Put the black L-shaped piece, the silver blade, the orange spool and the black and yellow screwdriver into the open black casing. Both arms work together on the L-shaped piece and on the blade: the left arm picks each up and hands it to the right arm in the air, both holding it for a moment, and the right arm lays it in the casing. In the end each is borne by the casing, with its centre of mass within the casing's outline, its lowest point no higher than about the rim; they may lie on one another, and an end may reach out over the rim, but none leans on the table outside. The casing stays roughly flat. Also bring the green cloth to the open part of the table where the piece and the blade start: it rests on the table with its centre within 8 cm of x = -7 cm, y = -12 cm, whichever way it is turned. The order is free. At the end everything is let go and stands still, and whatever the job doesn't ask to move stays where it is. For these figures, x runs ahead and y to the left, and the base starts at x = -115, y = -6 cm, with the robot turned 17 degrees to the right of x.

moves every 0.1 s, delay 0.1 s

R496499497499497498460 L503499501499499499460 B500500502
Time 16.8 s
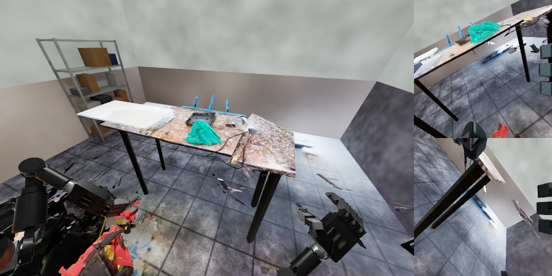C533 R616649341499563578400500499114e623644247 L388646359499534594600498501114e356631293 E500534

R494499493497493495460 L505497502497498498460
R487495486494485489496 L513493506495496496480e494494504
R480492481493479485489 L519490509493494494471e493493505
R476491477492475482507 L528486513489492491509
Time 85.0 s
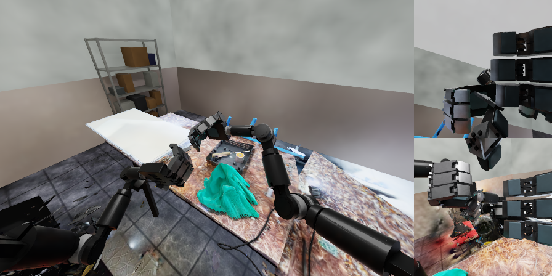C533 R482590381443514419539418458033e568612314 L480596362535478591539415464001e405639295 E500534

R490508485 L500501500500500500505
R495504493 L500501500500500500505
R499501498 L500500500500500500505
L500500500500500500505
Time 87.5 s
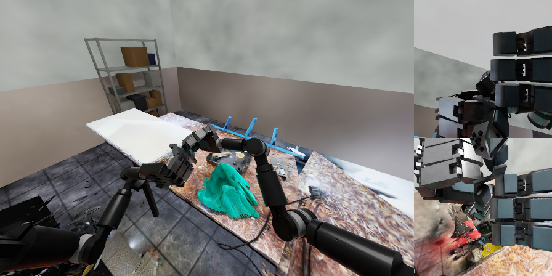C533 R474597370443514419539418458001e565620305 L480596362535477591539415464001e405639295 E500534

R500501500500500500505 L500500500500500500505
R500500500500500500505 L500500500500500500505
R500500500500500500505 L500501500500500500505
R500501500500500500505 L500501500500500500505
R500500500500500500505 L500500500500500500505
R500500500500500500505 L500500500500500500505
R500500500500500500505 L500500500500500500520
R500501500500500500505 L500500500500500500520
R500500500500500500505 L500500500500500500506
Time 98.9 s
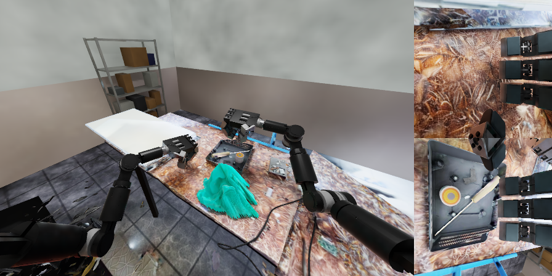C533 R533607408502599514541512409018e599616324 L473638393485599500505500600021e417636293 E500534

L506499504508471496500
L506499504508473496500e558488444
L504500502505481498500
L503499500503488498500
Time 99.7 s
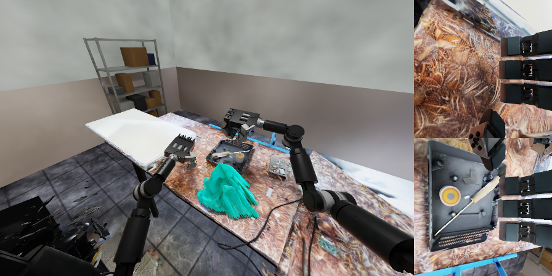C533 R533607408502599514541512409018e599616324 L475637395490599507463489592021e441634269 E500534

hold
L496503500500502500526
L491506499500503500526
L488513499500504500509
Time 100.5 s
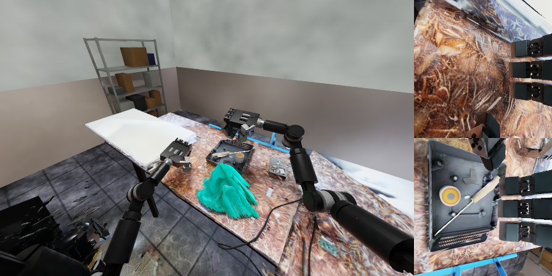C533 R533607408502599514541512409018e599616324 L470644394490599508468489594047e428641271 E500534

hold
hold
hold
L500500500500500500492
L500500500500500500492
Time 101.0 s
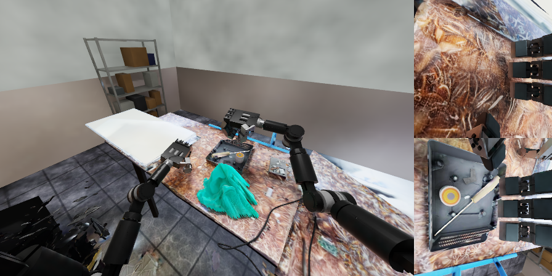C533 R533607408502599514541512409018e599616324 L470645394490599508468489594037e428641271 E500534

hold
hold
hold
hold
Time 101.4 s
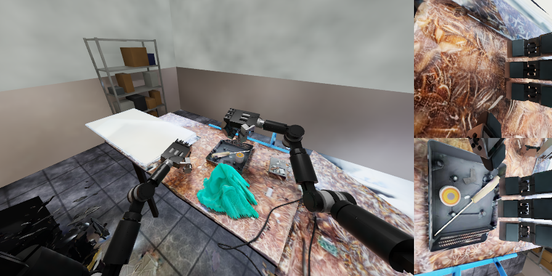C533 R533607408502599514541512409018e599616324 L470645394490599508468489594039e427641271 E500534

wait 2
L500502501
L500504502
L500504502
L500503502
L498503502
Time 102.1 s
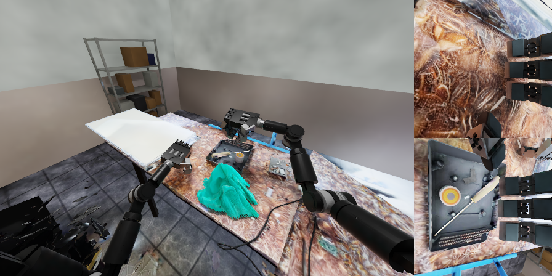C533 R533607408502599514541512409018e599616324 L470647395490599508468490594039e427641271 E500534

L497503501
L497502499
L498501497
L499501498
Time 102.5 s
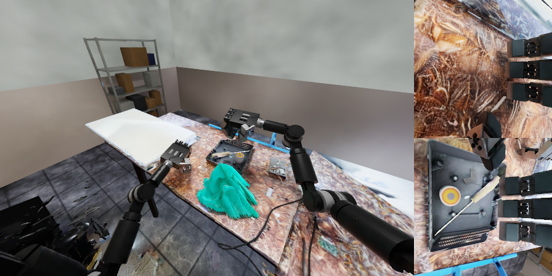C533 R533607408502599514541512409018e599616324 L469647395490599508468489594038e425642271 E500534

L500504499
L500503500
hold
hold
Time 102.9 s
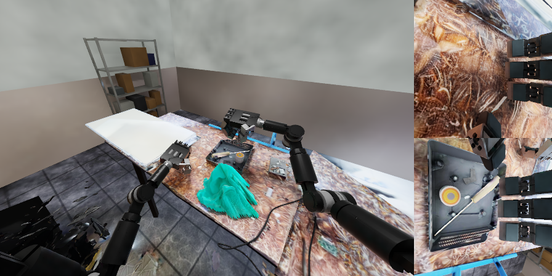C533 R533607408502599514541512409018e599616324 L469647395490599508468489594038e425642271 E500534

hold
L498500500
L497500501
L498500500
hold
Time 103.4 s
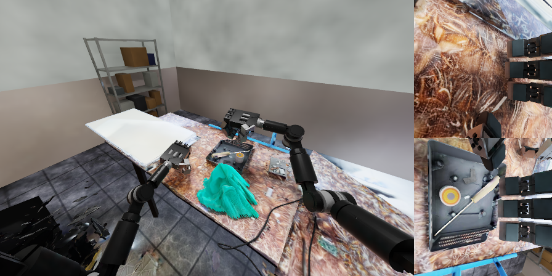C533 R533607408502599514541512409018e599616324 L469647395490599508468489594039e424642271 E500534

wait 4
L498500500
L497500501
L498501501
hold
hold
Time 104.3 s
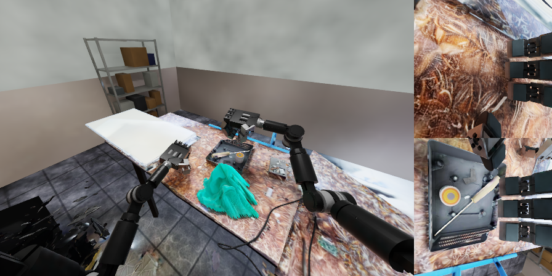C533 R533607408502599514541512409018e599616324 L468647395490599508469489594039e424642271 E500534

hold
L500499501
L501498501
L501498501
L501498502
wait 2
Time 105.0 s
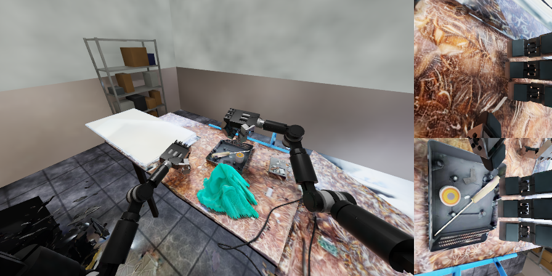C533 R533607408502599514541512409018e599616324 L468647395490599508469489594039e424642272 E500534

hold
hold
L500500500500500500507
L500500500500500500507
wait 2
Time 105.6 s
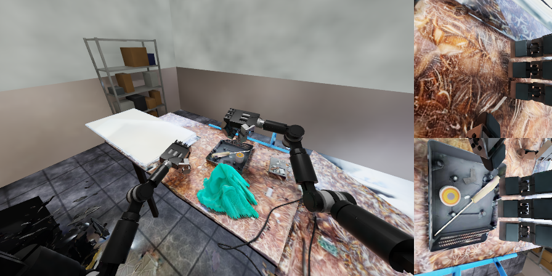C533 R533607408502599514541512409018e599616324 L468647395490599508469489594045e424642272 E500534

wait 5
L499501500
L498501499
L497501498
L497501499
hold
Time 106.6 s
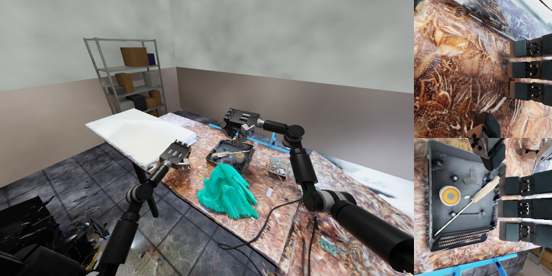C533 R533607408502599514541512409018e599616324 L468647395490599508469489594045e424642272 E500534

hold
hold
hold
L500502499500500500494
L500503500500500500494
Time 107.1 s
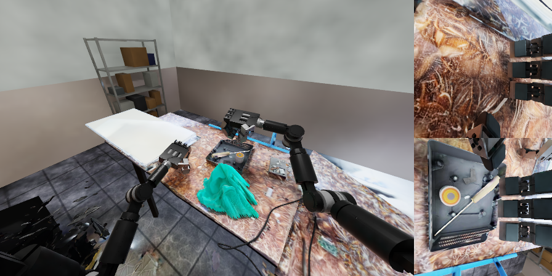C533 R533607408502599514541512409018e599616324 L467647395490599508469490594038e424642272 E500534

L500502500
hold
hold
hold
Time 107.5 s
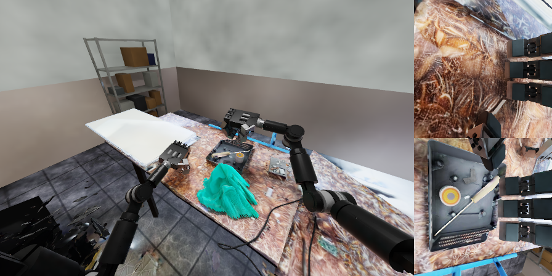C533 R533607408502599514541512409018e599616324 L467648395490599508469490594038e423643271 E500534

hold
hold
L500500499
L500500497
L501501497
L501501497
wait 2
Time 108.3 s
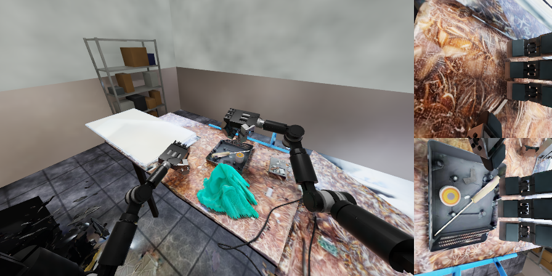C533 R533607408502599514541512409018e599616324 L467648394490599508468489594038e423643271 E500534

hold
hold
L501501500
L502502500
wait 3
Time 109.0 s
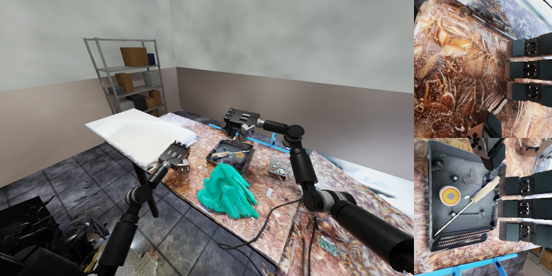C533 R533607408502599514541512409018e599616324 L467648394490599508468489594038e423643271 E500534

hold
L500500501
L501500502
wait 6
L501500501
hold
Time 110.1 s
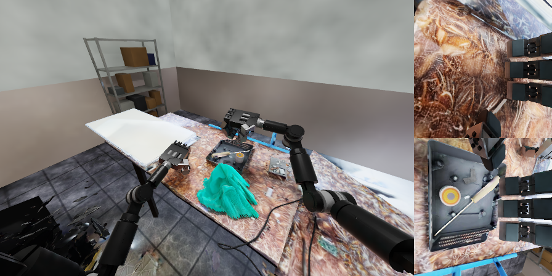C533 R533607408502599514541512409018e599616324 L468648395490599508468489594038e424643271 E500534

hold
L501500500
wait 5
L501501500
L500501499
hold
hold
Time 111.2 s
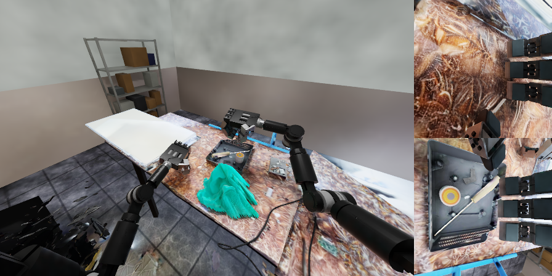C533 R533607408502599514541512409018e599616324 L468648395489599508468489594038e424642271 E500534

hold
hold
hold
L500500499
L501500499
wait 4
L500502500500500500494
L500504500500500500494
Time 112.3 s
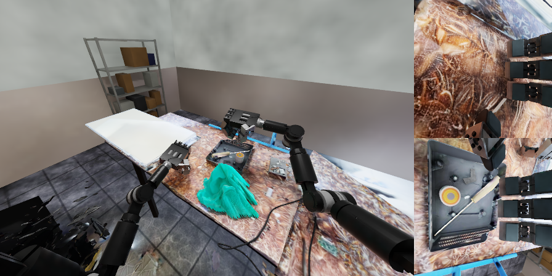C533 R533607408502599514541512409018e599616324 L468648395490599508468489594032e424642271 E500534

L500503500
hold
hold
hold
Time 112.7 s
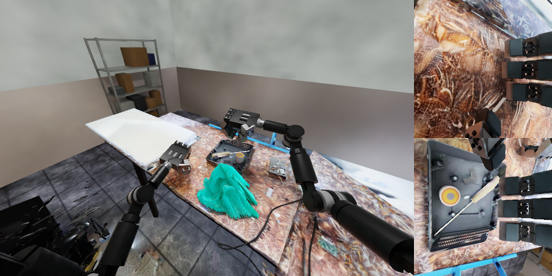C533 R533607408502599514541512409018e599616324 L469648395491599508468489594032e424643271 E500534

hold
hold
L500501499500500500492
L500502499500500500492
L500502500
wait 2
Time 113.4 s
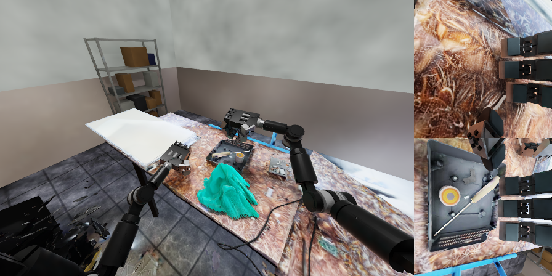C533 R533607408502599514541512409018e599616324 L469649394491599508468490594023e424643271 E500534

hold
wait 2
L499498500500500501522
L499495500500500501522
L500497500500500500508
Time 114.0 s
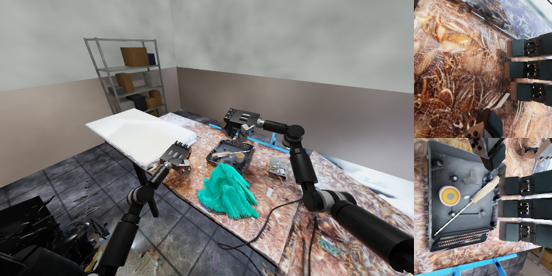C533 R533607408502599514541512409018e599616324 L469648394489599508469488594046e424643271 E500534

hold
L500498500
L500495500499500500500
L500494500
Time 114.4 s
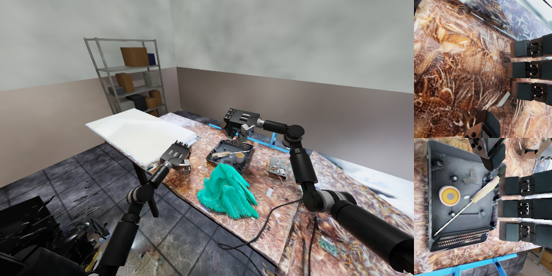C533 R533607408502599514541512409018e599616324 L469648394489599507469490594046e425642271 E500534

L500494500
L500497500
hold
hold
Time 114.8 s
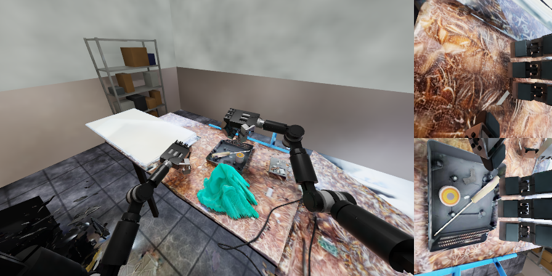C533 R533607408502599514541512409018e599616324 L469647394490599507469490595046e427641271 E500534

hold
L500495500
L500490500499501500500
L500491505496503501500
L500495509494505503500
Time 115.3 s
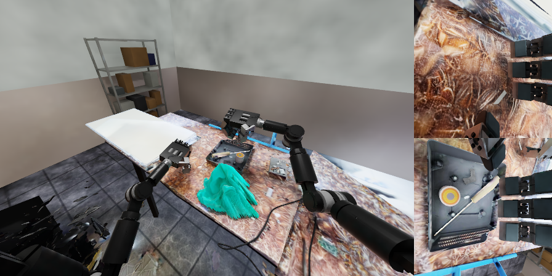C533 R533607408502599514541512409018e599616324 L469644394489599504471492595046e429639275 E500534

L501497513491507505500
L501500516488508507500
L500499513491506505500
L500498508495504503500e495492523
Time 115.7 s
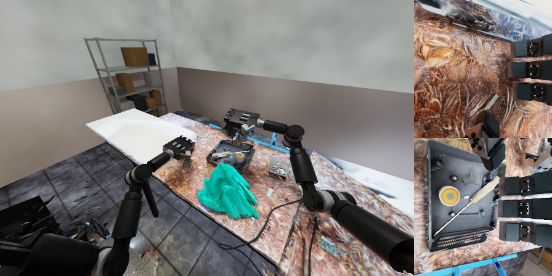C533 R533607408502599514541512409018e599616324 L470643400481598492481504598046e431635286 E500534

L500499504e493498512
L498500502
hold
hold
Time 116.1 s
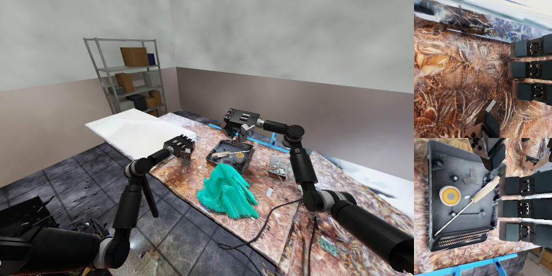C533 R533607408502599514541512409018e599616324 L468644401480597490482506598046e429633291 E500534

hold
L500500500500500500467
L500500500500500500467
L500500500500500500506
hold
